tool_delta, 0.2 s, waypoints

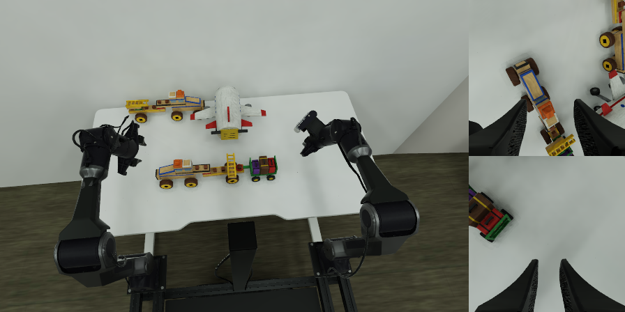R 246 799 512, -18 90 40, 71 -17 69, 21. L -306 747 445, 9 91 40, 24 -40 88, 45. Camera 1007, -1 87 50, 100 1 0

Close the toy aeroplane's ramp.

R472504493497503518499 L501502500498503519501
